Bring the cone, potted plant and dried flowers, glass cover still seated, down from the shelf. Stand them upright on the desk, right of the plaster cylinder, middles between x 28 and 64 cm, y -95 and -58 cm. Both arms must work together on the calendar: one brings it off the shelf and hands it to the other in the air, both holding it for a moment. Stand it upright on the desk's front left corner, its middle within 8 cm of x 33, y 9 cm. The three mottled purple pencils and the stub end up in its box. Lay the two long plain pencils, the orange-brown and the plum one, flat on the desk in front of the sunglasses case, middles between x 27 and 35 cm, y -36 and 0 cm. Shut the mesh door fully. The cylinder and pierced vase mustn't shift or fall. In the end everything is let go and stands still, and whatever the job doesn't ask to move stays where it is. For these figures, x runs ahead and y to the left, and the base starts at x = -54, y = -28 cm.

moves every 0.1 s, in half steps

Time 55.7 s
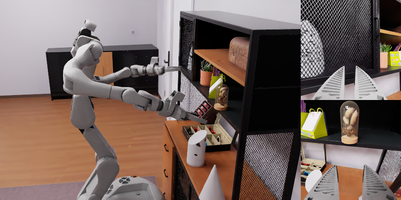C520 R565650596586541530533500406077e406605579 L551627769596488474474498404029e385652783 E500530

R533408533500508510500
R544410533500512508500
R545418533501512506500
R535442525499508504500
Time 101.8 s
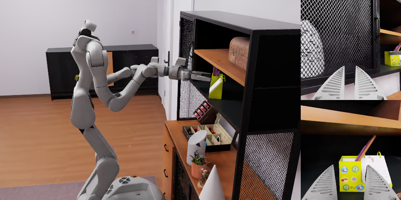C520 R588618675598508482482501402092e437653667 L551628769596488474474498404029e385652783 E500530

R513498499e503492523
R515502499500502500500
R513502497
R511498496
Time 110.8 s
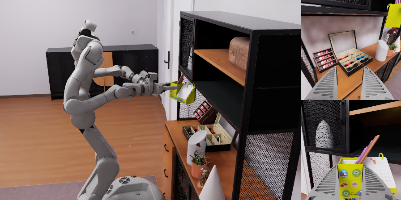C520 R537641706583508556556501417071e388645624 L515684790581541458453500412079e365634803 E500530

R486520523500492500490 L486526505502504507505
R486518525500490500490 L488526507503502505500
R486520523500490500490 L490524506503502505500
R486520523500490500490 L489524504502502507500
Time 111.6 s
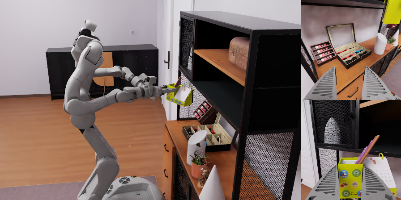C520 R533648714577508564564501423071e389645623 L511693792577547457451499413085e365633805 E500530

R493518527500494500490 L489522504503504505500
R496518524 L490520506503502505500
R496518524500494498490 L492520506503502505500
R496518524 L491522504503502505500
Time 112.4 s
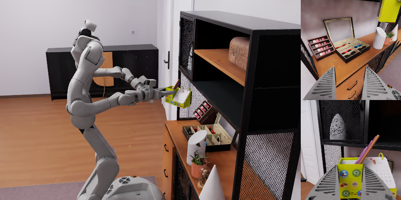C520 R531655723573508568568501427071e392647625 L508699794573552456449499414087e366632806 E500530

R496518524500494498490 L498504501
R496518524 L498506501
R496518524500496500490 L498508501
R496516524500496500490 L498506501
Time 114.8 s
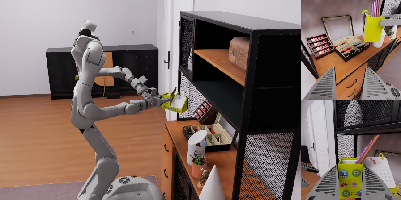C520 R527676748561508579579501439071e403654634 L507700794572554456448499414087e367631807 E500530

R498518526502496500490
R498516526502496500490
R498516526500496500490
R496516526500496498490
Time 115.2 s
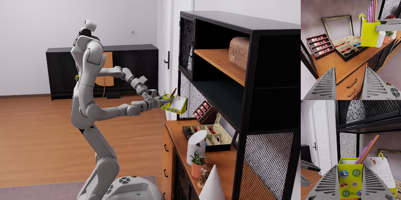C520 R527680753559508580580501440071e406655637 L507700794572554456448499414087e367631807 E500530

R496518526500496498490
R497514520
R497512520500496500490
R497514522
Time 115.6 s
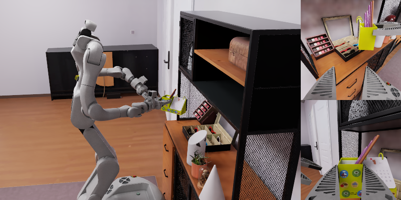C520 R527683757558508581581501442071e408655640 L507700794572554456448499414087e367631807 E500530

R498516524
R498516524502496500490
R500516525
R500518527e510504527
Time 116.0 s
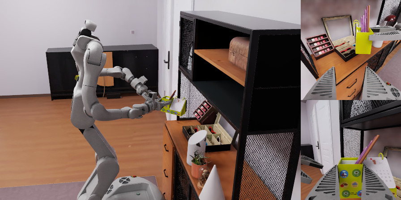C520 R527687761557508582582501443071e410656643 L507700794572554456448499414087e367631807 E500530

R498516526500498498490
R497512520
R497512520502496500490
R499514522
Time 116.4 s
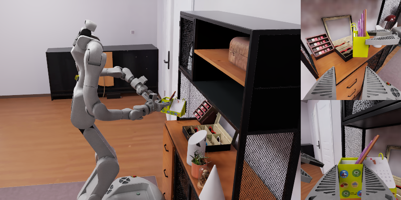C520 R527691765555508583583501444071e412657647 L507700794572554456448499414087e367631807 E500530

R498516526
R498516526500498500490
R498516524
R501514521500498498490
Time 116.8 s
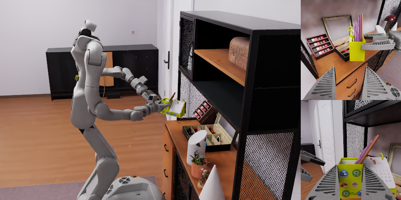C520 R526694770554508583584501445071e415657650 L507700794572554456448499414087e367631807 E500530

R499512520
R500510518500496500490
R499508514
R499508514
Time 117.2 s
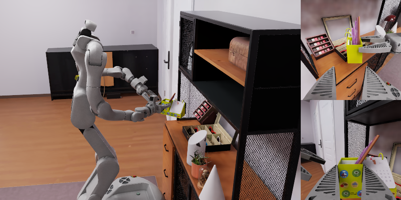C520 R527697773553509584584500447071e417657653 L507700794572554456448499414087e367631807 E500530

R496508516
R497506514
R499506512
R499506512
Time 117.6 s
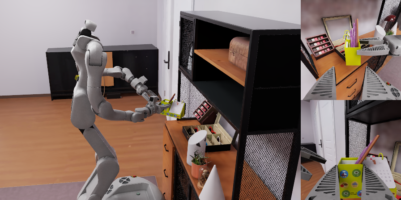C520 R526698775553509584585501447071e418657655 L507700794572554456448499414087e367631807 E500530

R498504510
R498504510502498499490
R498506510
R498506510
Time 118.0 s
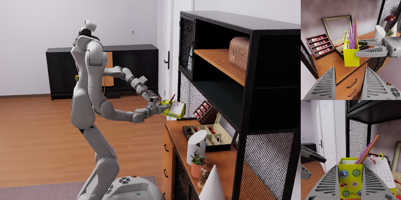C520 R527700776553508585585501447071e420657657 L507700794572554456448499414087e367631807 E500530

R497504512
R497504512
R498504510
R498504510500498500490
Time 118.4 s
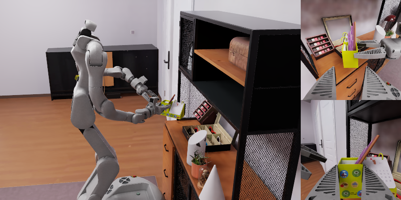C520 R527701778553508585585501447071e421656658 L507700794572554456448499414087e367631807 E500530

R498504508
R496502507
R496502507
R496502507
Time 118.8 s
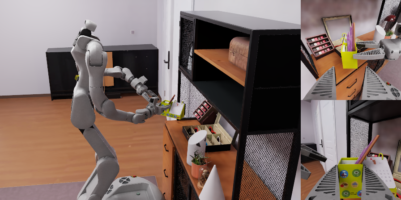C520 R527702779552508585585501448071e422656659 L507700794572554456448499414087e367631807 E500530

R497500505
R495498503
R496498501
R496498501
R496500501
R496500501
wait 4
L507504498
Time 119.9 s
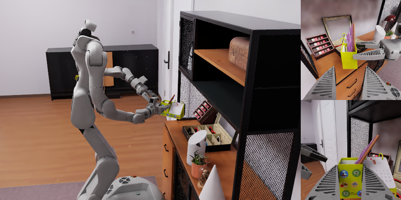C520 R526702779552508585585501448071e422656659 L508701794572554456448499414087e368631807 E500530

L512508495
L532522487
L550532481
L554528480
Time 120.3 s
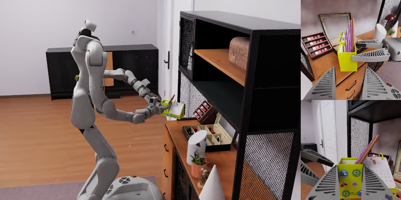C520 R526702779552508585585501448071e422656659 L513706789571554455448498415087e373634807 E500530

L546520486
L538516488
L532512493
L526510494499500498500
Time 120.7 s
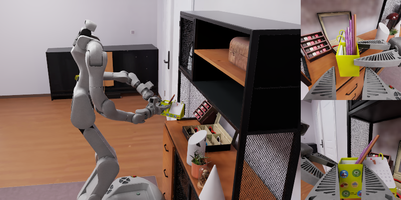C520 R526702779552508585585501448071e422656659 L520710787571554455448498415087e379637806 E500530

L522508495
L515506495
L513504497
L511504498
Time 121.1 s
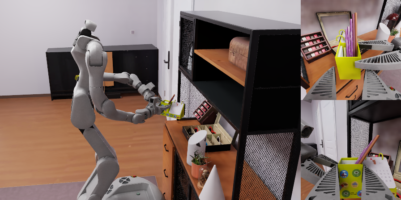C520 R526702779552508585585501448071e422656659 L522711785571553455448498415087e382638806 E500530

L511504498
L511504498
L511504498
L508504500
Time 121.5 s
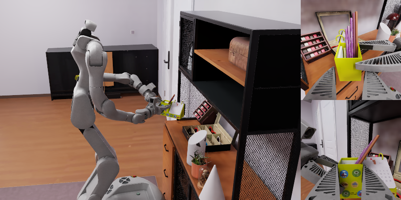C520 R526702779552508585585501448071e422656659 L524712785572553455448498415087e383639806 E500530

L506502499
L504502499
L504502501502500500460
L504502501502500500460
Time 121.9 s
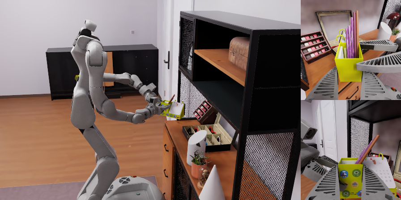C520 R526702779552508585585501448071e422656659 L525712785572554455448498415073e384639806 E500530

L500500498500500500460
L500500500500500500460
L500500500500500500460
hold
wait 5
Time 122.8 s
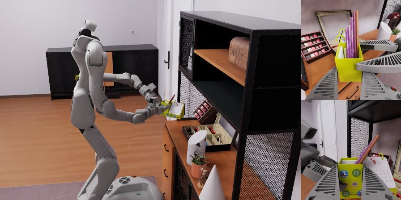C520 R526702779552508585585501448071e422656659 L525712785572554455448498415073e384639806 E500530

R501500502500498500516
R501500502500498500516
R500500500500500500515
R503504497
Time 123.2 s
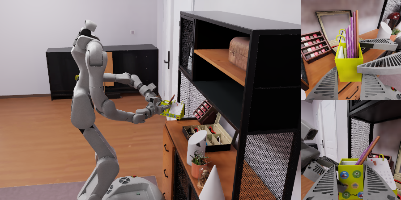C520 R526701779551507585586501448085e422656659 L525712785571554455448498415073e384639806 E500530

R502504499
hold
hold
R498500493
R493494486
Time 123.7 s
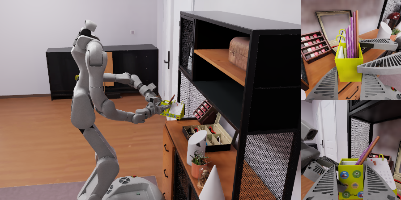C520 R526701779551507585586501448085e421656658 L525712785571554455448498415073e384639806 E500530

R490484473501500502500
R493480461505500505500
R504474460511502513487
R511470462514502520487
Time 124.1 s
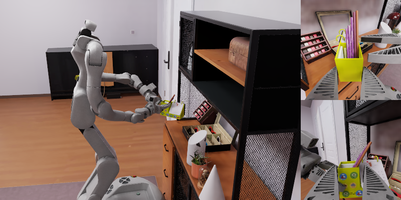C520 R525695773551506586585509448075e417657653 L525712785571554455448498415073e384639806 E500530

R522464468519502525479
R529462472524502528487
R534462477524502530479
R534462479524502530486
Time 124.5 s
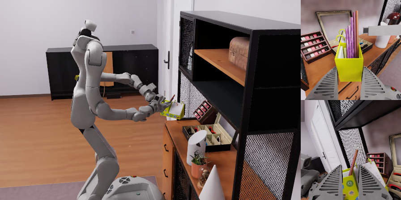C520 R531688768552502586580534451045e417657652 L525712785571554455448498415073e384639806 E500530

R531464481523502526482
R527468482521502524490
R522474487516500518491
R514482491510500511500
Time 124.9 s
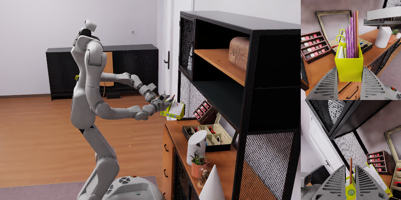C520 R536683765552500585574551455027e418657653 L525712785571554455448498415073e384639806 E500530

R510490494505500505500
R507492496
R507494498
R507492498
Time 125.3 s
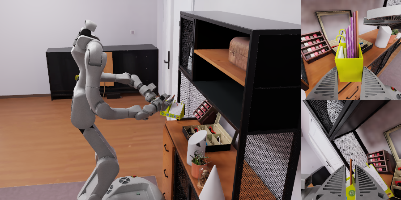C520 R536682764552499585573553456026e418657653 L525712785571554455448498415073e384639806 E500530

R505494497
R505496497
R502498499
hold
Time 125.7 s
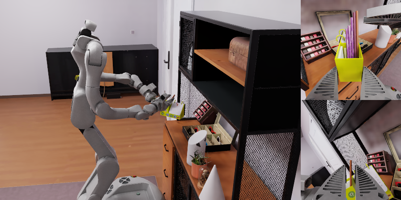C520 R537681764552499585573553456026e418657653 L525712785571554455448498415073e384639806 E500530

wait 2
R507496506
R514490510498500501500
R519490517498498501495
R520488521498498500495
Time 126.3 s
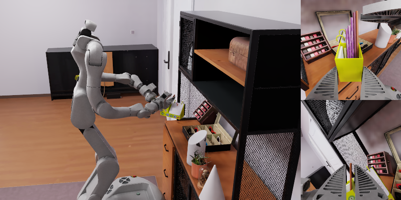C520 R539679766552500586573553456023e421657654 L525712785571554455448498415073e384639806 E500530

R520492521
R515498524
R513502524498498501500
R506504518
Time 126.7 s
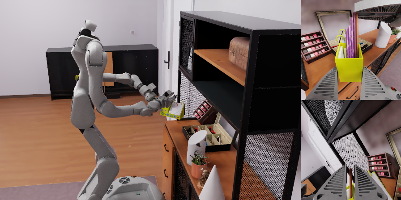C520 R543678770551500586573553457021e424657656 L525712785571554455448498415073e384639806 E500530

R502504511
R499506506
R497506505
R497508503
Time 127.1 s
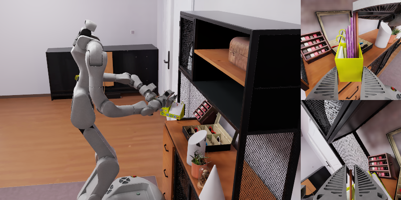C520 R543678770551500586573553457021e425657657 L525712785571554455448498415073e384639806 E500530

R497508503
R498506501498500500479
R500502502498500500479
R500500502500500500494
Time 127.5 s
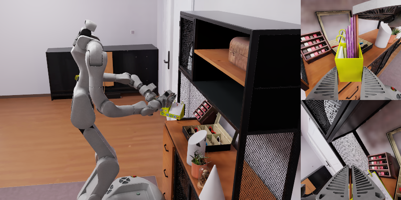C520 R543679771551501586573553456006e425657657 L525712785571554455448498415073e384639806 E500530

R500500502500500500494
R500500500500500500494
R503486497
R505472495
R515442487
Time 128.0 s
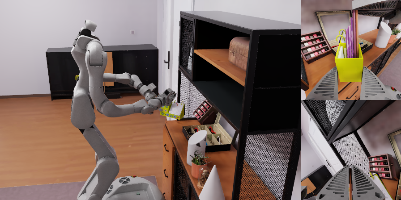C520 R544675771551501586573552456006e426657656 L525712785571554455448498415073e384639806 E500530

R524418479
R525398475
R521392472
R515406473
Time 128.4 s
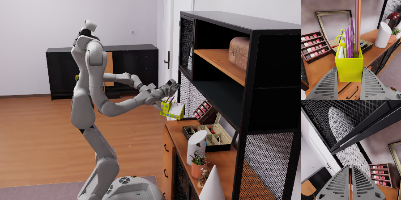C520 R548656766551502586573553456006e428657653 L524712785571554455448498415073e384639806 E500530

R506424477
R502456484
R500476490
R501490494
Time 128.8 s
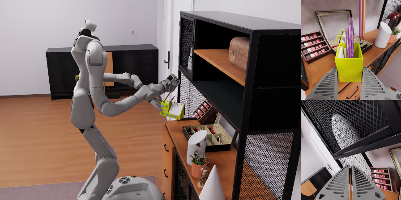C520 R548648764551501586573552456006e429657651 L524712785571554455448498415073e384639806 E500530

R503494497
R503498497
R503496497
R503496497
R503496497
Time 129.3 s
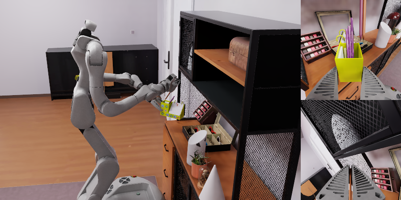C520 R548648763551501586573553456006e429657651 L524712785571554455448498415073e384639806 E500530

R501498496
hold
hold
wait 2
R500502492500502502494 L503502505500498500490
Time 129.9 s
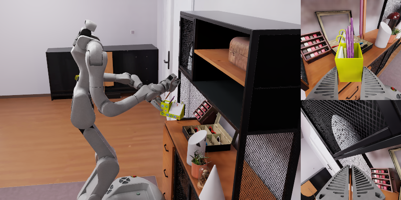C520 R548648763551501586573553456006e429657651 L525712785572554455448498415073e384639806 E500530

R500502484499502504494 L506506510500496500490
R499506477499504506494 L509510514500494500490
R500512473498504508494 L512510517500492498490
R500514473498504510494 L514508520500492498490
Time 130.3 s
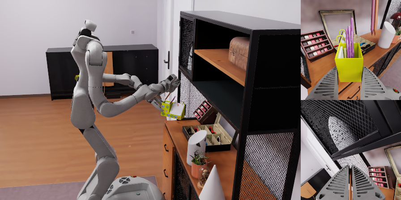C520 R549649758553504584569556454006e427657650 L526714787574553458451498413073e384640805 E500530

R500514473498504510494 L514510520500492498490
R500512473498504510494 L515510522500492498490
R500512475498504508494 L512508517500492500490
R500516482498506508494 L512508517500492500490
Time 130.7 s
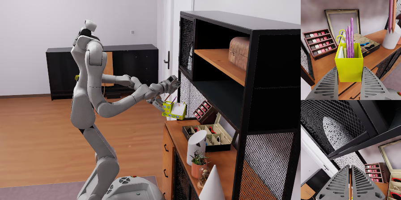C520 R549651752556509583564559451006e426657649 L528716790576553462456498410073e385641803 E500530

R504522482498506510494 L512508519500492500490
R506524483497506512494 L514510520500492498490
R506524483497506512495 L514510520500492498490
R503520486500504510494 L511508515500494500490
